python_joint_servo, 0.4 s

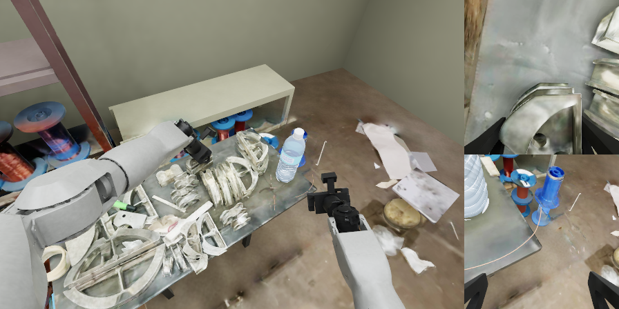R joints 6 -10 1 98 1 -39 0, 593 -292 68, 79 -10 -60, 2 -98 19, 89. L joints 62 25 -85 -44 46 39 30, 782 164 51, 26 -26 -93, -71 -70 0, 59. Torso joints -64. Base. Camera 156 60 794, 65 -2 -76, -1 -100 2
right.servo_j([0.113, -0.166, 0.011, 1.707, 0.021, -0.681, -0.008])
right.gripper.move(0.089)
left.servo_j([1.080, 0.437, -1.486, -0.763, 0.802, 0.681, 0.525])
left.gripper.move(0.059)
torso.move(-0.064)
base.move(0.000, 0.000, 0.000)

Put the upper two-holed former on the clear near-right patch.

left.servo_j([1.092, 0.481, -1.474, -0.878, 0.809, 0.759, 0.500])
left.gripper.move(0.018)
